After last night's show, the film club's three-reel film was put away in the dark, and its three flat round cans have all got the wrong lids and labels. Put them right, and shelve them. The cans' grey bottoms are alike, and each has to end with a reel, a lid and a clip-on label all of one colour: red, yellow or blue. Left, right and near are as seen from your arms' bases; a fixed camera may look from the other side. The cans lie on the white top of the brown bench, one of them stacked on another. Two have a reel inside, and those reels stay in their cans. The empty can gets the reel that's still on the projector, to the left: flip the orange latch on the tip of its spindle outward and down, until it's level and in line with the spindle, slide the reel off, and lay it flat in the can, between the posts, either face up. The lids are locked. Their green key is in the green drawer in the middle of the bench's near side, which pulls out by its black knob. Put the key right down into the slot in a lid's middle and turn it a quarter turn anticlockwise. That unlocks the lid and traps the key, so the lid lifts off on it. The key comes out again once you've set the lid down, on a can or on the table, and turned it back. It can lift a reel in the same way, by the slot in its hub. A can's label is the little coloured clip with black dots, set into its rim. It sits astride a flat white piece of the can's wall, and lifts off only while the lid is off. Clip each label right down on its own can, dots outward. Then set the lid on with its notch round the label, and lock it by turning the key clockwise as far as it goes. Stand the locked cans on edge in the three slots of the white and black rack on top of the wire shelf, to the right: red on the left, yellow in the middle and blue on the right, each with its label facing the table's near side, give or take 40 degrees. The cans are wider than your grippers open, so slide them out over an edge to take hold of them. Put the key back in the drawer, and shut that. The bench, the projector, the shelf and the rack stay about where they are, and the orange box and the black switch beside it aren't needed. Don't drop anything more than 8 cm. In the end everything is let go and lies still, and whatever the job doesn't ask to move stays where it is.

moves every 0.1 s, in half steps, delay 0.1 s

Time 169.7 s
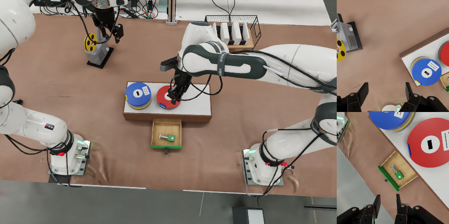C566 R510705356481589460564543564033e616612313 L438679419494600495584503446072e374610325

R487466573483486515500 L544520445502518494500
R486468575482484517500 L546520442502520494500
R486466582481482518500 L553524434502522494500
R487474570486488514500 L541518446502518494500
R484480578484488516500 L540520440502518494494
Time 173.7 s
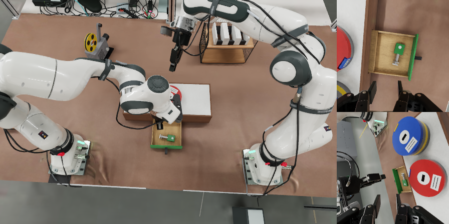C566 R506697391472566430526575560033e607631356 L491732337499600499508499400044e385612323

L518576483500518500500
L519580489501518498500
L518586491501518498500
L514572490501512498500
L513566492498510499495
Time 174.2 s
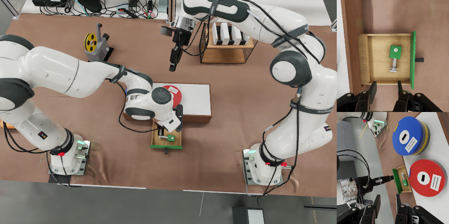C566 R506697391472566430526575560033e607631356 L494746335498600500495500400043e393615332

L513558494501510498495
L513550499502510497495
L512544496502508497500
L512536496501506498500
L509530497
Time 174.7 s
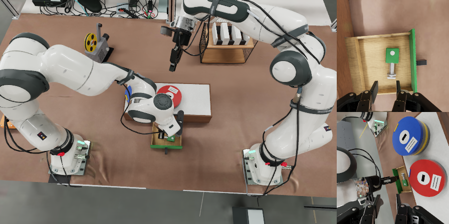C566 R506697391472566430526575560033e607631356 L495755334499600499487499401038e399619339

L510524499503504499500
L512522501
L514522500502502497500
L516522498502502497500
L514516500
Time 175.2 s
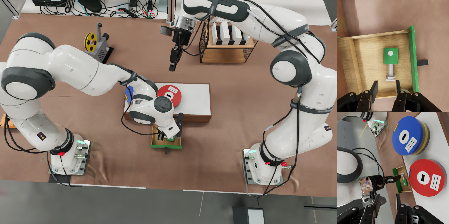C566 R506697391472566430526575560033e607631356 L495760334498600499484499401038e402621341

L512512501
L513506502
L513504502
L513502502
L513502502
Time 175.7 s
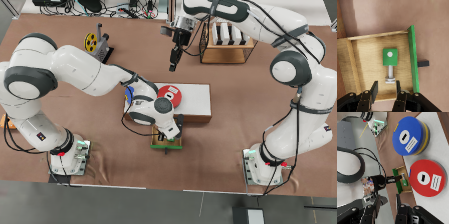C566 R506697391473566430526575560033e607631356 L495761333498600499484499401038e403621342

L512502501
L507504500
L504502501
hold
hold
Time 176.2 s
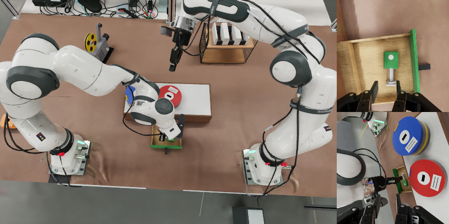C566 R506697391473566430526575560033e607631356 L496762334499600500484500401038e404622342

hold
hold
L501518496
L506536492
L505536489
L504542486
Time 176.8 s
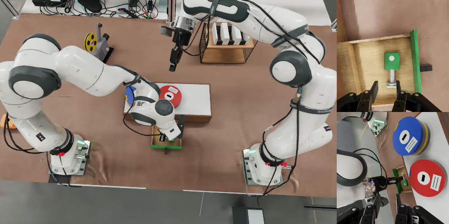C566 R506697391473566430526575560033e607631356 L497764334500600501484501401038e405623343

L506540492
L506536494
L505530496
L504524498
L504520498
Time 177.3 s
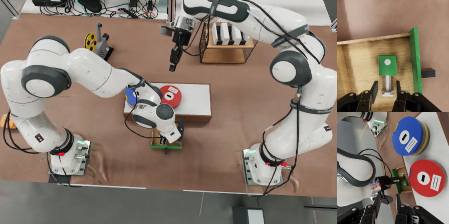C566 R506697391472566430526575560033e607631356 L497771332499600500484500401038e410627345

L503518499
L503518499
L503518499
L503512499
L503508499
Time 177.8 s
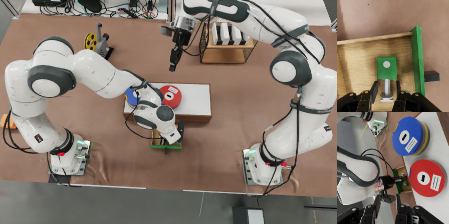C566 R506697391472566430526575560033e607631356 L497774332499600500484500401038e412629347

hold
hold
hold
hold
L500500500500500500462
L500500500500500500462
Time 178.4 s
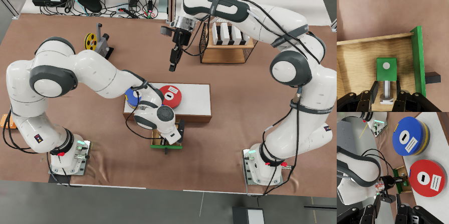C566 R506697391472566430526575560033e607631356 L498775332499600500484500401038e413629347

L500500500500500500463
L497498501500500500479
L496498499500500500488
L496498499500500500488
L496498499500500500488
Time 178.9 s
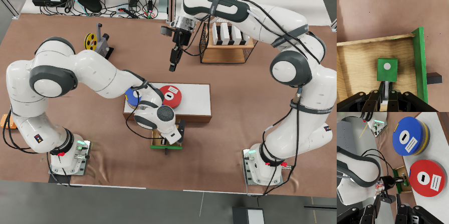C566 R506697391472566430526575560033e607631356 L498775332500600500484500401013e412629347

L496498499
L496498499
L496498499
L496498499
L496474499
L496450499
L496406499
L492366504
L486336510
L481324514505504503490
L476324518508500503490
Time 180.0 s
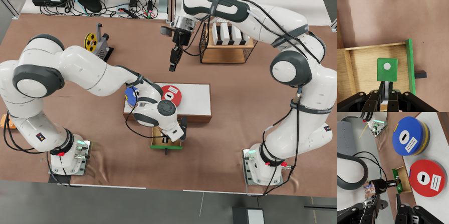C566 R506697391472566430526575560033e607631356 L501759331501600498486498401012e405623343

L475328519511494502490
L478346533516482498490
L481362543518472495490
L482392548520464492490
L484414549521458490490
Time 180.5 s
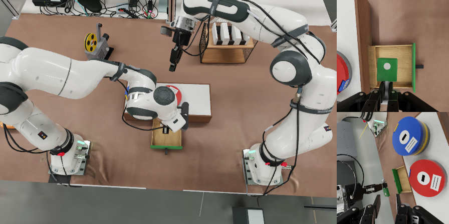C566 R506697391472566430526575560033e607631356 L501731337504600508496508400012e390614328

L484434549519456489490
L483448554521456487490
L485458559523456484490
L485464562524456482490
L485468562525456481490
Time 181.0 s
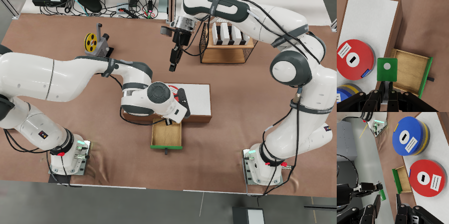C566 R506697391472566430526575560033e607631356 L501721346510597521525518405012e384612321

L486470560524458478490
L488472562525458476490
L488474562525460473490
L488474562523460472490
L488474562523460472490
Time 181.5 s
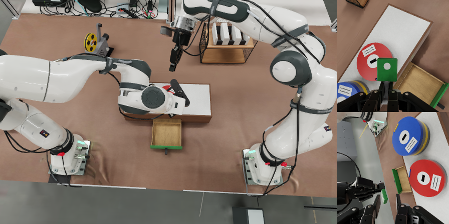C566 R506697391472566430526575560033e607631356 L502717356516592537554523419012e382612319

L487474563523460469490
L488472562523462469490
L488472562522462467490
L488472562522462467490
L487472559521466468490
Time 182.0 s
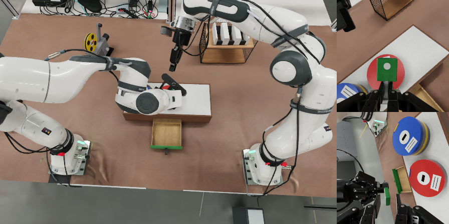C566 R506697391472566430526575560033e607631356 L503715367523583551577517438012e382611317

L486474553519470472490
L488474547517476475490
L487478534514484483490
L487478530512486486490
L488478528513488487490
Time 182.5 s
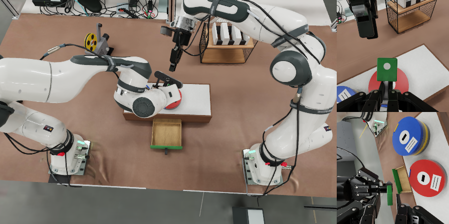C566 R506697391472566430526575560033e607631356 L504713374527575560588507453012e382612316

L487476530514488486490
L487478530513488484490
L487478530512486486490
L487478527512488489490
L487480523512492493490
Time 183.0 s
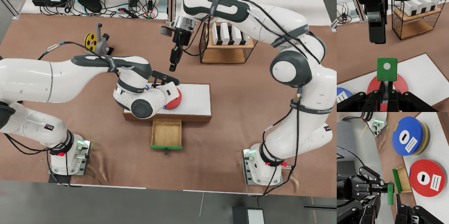C566 R506697391472566430526575560033e607631356 L504712377529571564591500459012e383612315

L489480517511496495490
L488482514511496498490
L488482514510498499490
L487482513510498499490
L488484511507498500490
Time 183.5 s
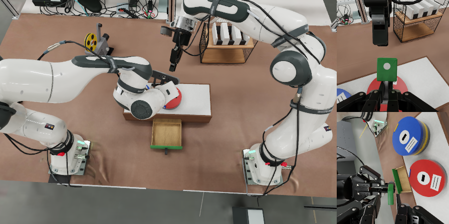C566 R506697391472566430526575560033e607631356 L504712378529569566592499461012e383612314

L490486508506498499490
L495492504
hold
hold
L502506497
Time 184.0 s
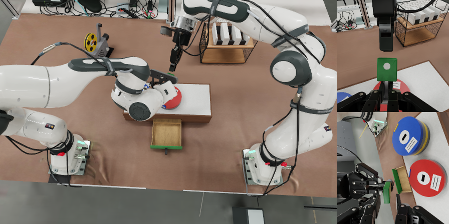C566 R506697391472566430526575560033e607631356 L502709380529566569592500462012e382612310

L502506497
L502506497
L502504497
L502504497
L502504497
L502504497
L501504498
L503504499
L503504499
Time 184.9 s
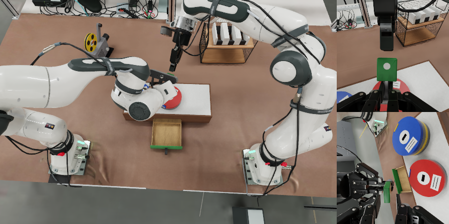C566 R506697391472566430526575560033e607631356 L502709380529566569593499462012e382612310

L503504499
L503504499
L503504499
L503504499
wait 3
L503496499
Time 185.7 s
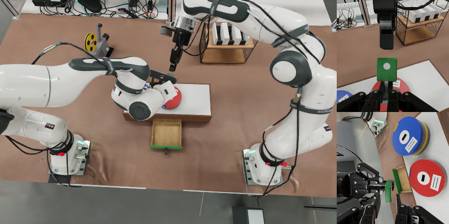C566 R506697391472566430526575560033e607631356 L502710380528567568593499462012e382612311

L503494499
L503494499
L502496501
R494510487
R489520473
R484530463
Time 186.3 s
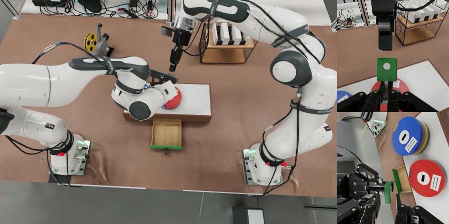C566 R506697391472566430526575560033e607631356 L502710380529567568592499462012e382612311

R483530457
R483526460
R488514471
R489510476
R487506479
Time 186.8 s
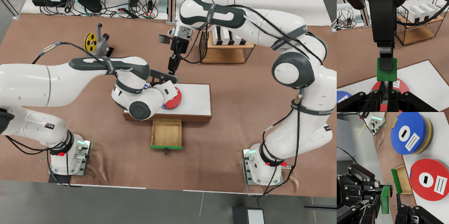C566 R504703385474566430526575561033e607630354 L502710380529567568592499462012e382612311

R486504481
R483504479
R484504477
R482504476
R483502479
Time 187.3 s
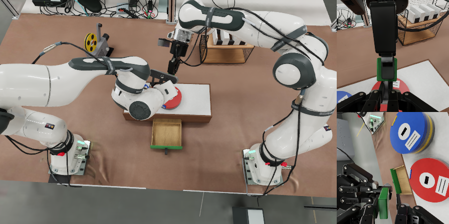C566 R504706383474567431527574562033e607629353 L502710380529567568592499462012e382612311

R484496484497500505500
R486492488497502505500
R486490493497502505500
R486490493497502505500
R486490493497502505500
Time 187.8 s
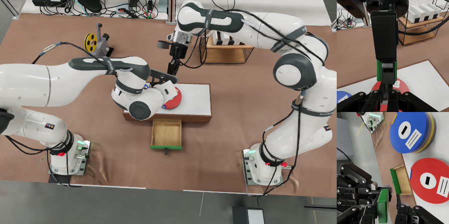C566 R504707381474567431526574562033e607628352 L502710380529567568592499462012e382612311

R489492495
R493496496
hold
hold
hold
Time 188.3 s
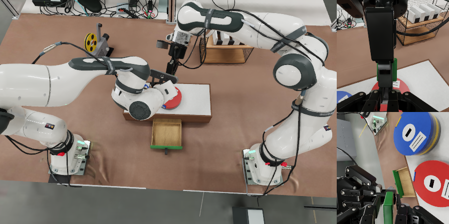C566 R502706380472566430525575561033e606628352 L502710380529567568592499462012e382612311

R501500503500500500468
R502500501500500500468
R500500500500500500469
R498496496498498499485
R498496496498498499487
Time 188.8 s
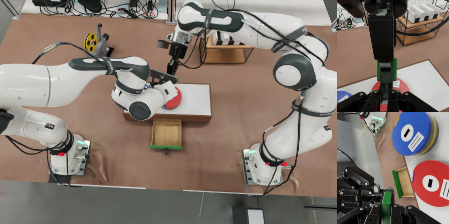C566 R502706381472566430526575561014e606628352 L502710379529567568592500462012e382612311

R498496496498498499487
R498496496498498499487
R498496496
R498496496
R498496496
R498496496
R498496496
R498496496
R498496496
R498496496
R498496496
R498496496
R498496496
R498496496
R498496496 L499500502500500500520
R498496496 L499500502500500500520
R498496496 L499500502500500500520
L499500502500500500511
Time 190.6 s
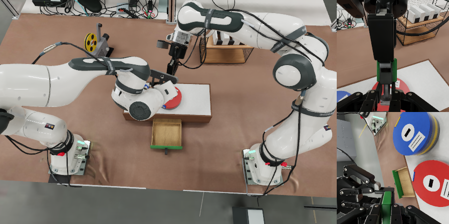C566 R502706380473566430525575561014e606628352 L502710380528567568592500462027e382612311

R503502507
R506504509
R506504509
R506504509
R504504508
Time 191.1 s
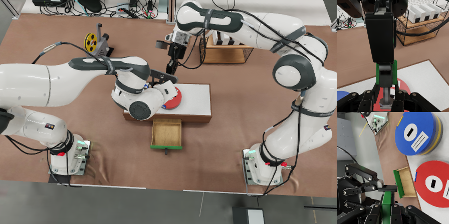C566 R501705380473566430525575561014e606628351 L502710380528567568593500462032e382612311

R503504507
R502504504
R499504502
hold
L493482481
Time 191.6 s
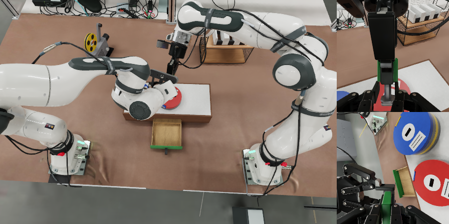C566 R502706380473565429526576560014e606628352 L502710380528567568593500462032e382612311

L487466465
L458454472496500502500
L431446492496500502500
L415448508496498502500
R494496506505502496490 L405460528494498501500
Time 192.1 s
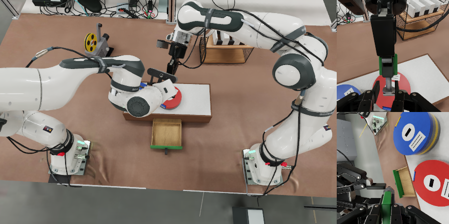C566 R502706381473565429526576560014e606629352 L499706376527573563592500461032e377612307

R491494513506506492490 L402474538492498502500
R488492518509508487490 L402488546489498502500
R487494516509506489490 L425494534492498502500
R476502511512508486490 L427498531490500501500
R468512505514512483490 L425498530489500502500
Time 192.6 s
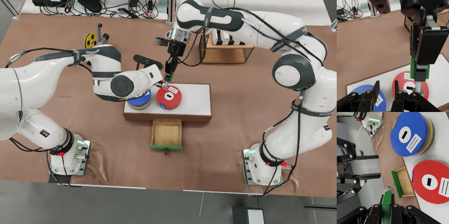C566 R501704382474569432532573561014e605629352 L484703385523578558593501462032e367612303

R459518504519514479490 L415496537486500503500
R463518504516512484490 L429494527490500501500
R462518506517514485490 L426494528489500502500
R463518512518516483490 L422494527489500502500
R461520515520518480490 L413494533485500504500
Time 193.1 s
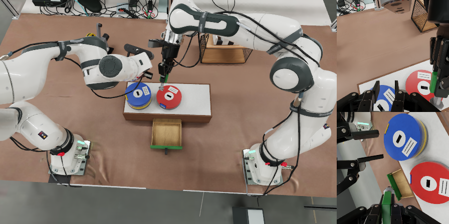C566 R495705381478576439544564563014e602629350 L473703393521584551592500461032e362612304

R468516512517514485490 L427496523489498505500
R463516512519514486490 L424496524489498505500
R461518512520518484490 L422496523487498506500
R458520513521520483490 L412498528484498506500
R465516510518516488490 L427496519487498506500
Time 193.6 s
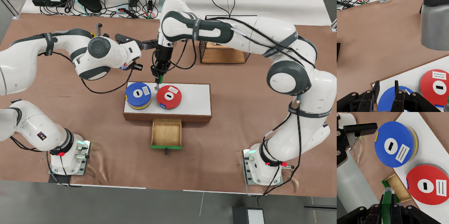C566 R489707382482584449557552564014e599629348 L460703402518588543592500461032e358612305

R463514512518516488490 L429494520485498504500
R462516513521516487490 L429494520484500506500
R458516516522520486490 L422492527482500505500
R463514512518514491490 L438490521486498503500
R462514511519516489490 L438488524485498504500
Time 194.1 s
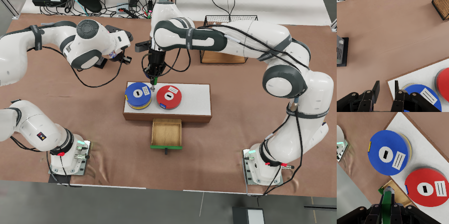C566 R483709381486590459568539562014e594631347 L446704410514593535592501461032e355612307

R460514514521518487490 L436490525484500506500
R457514514523520487490 L427490533481500507500
R461510512518516491490 L443490527485498504500
R459510511519516493490 L442492533485498504500
R460512514520518492490 L441496538482498505500
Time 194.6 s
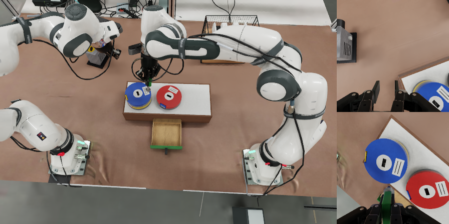C566 R477711381490595469578527557014e589633345 L434703417511596527592500461032e353612309

R456512516524520489490 L433500547480498508500
R462510513519516493490 L449502541484498506500
R457510510521516494490 L448502545483498508500
R456510512522518493490 L446504546480498508500
R452510514524520492490 L435502551477498509500
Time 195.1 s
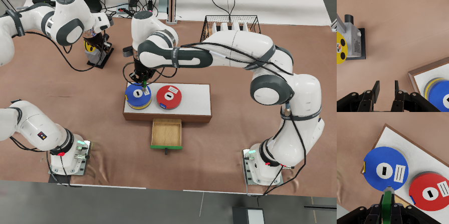C566 R471713381494598480586515550014e584636343 L421703424507598518592500461032e354612313

R459508511521514494490 L450502543482498505500
R460512509521514494490 L451502544484498506500
R463516512519514496490 L453502541484498506500
R468516512518514495490 L454502537484498506500
R469514511517512497490 L457500536484498506500
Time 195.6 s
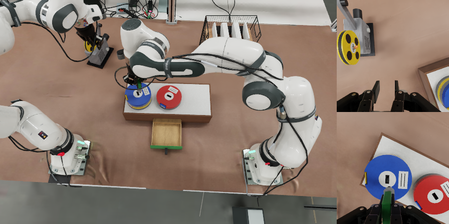C566 R465716382498600491591505541014e578639341 L410703432504599509592500461032e357611319

R472512510517508497490 L465500532485498504500
R479514510513506499490 L475506524488498504500
R484516509510502499490 L482510519491498503500
R491516511507500500490 L488514514491498503500
R491516513506500502490 L491514511492498502500
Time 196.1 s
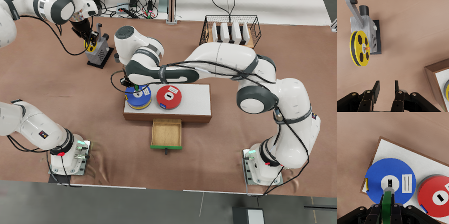C566 R462720381501600496593501536014e575643340 L403704437501600504592501461032e360610324

R489514512506500502490 L489512509492498502500
R489514509508500503490 L488512511492498502500
R487514508508498503490 L489510509492498502500
R488508507508498503490 L493506507493498500500
R491504506508498503490 L497504505
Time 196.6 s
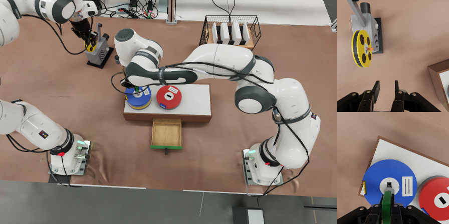C566 R462724382501600496594500535014e574644340 L401706438500600502592501461032e362610327

R493500507508498503490
R493498507507498504490
R494498508507498504490
R496498507506498502490
R499498504
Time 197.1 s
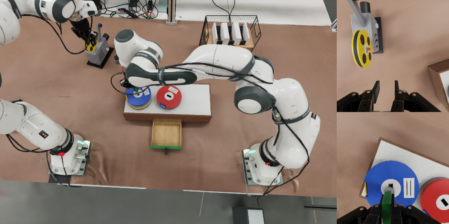C566 R461724382500600497594501535014e574644340 L401707439500600501592500462032e362610328

hold
hold
R502496501
R504496501
R504496501
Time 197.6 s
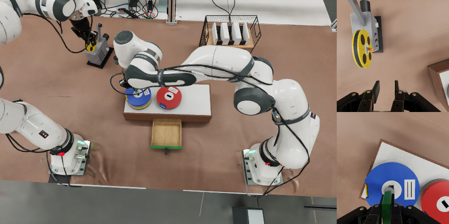C566 R460724383500600499593500536014e573644340 L401707439500600499593500462032e363610329

R504496501
R504496501
R504498498
R504498498
R504500498
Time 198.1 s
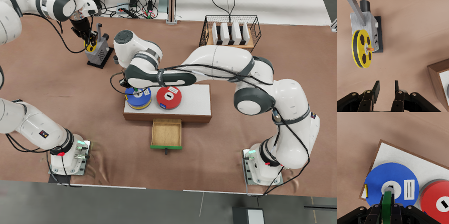C566 R460724383500600500593500536014e573644340 L401707439500600499593500462032e363610329

hold
hold
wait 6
R503506502496500499490
R505514503492500497490
R503520502492500497490
